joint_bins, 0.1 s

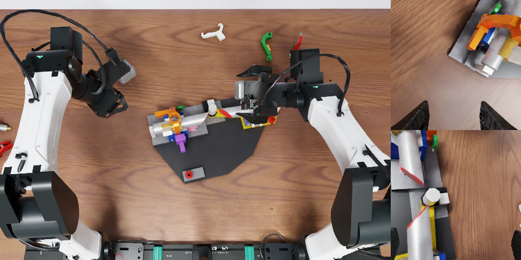R joints 6 101 69 -28 -44 -81, 396 -95 147, 30 71 -63, 91 -2 40, 94. L joints 5 103 90 -70 24 48, 364 211 174, 15 -38 -91, -72 -67 16, 43. Camera 41 24 908, 32 0 -95, 0 -100 0

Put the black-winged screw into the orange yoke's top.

128 130 126 129 127 128 255 133 129 132 124 126 119 117
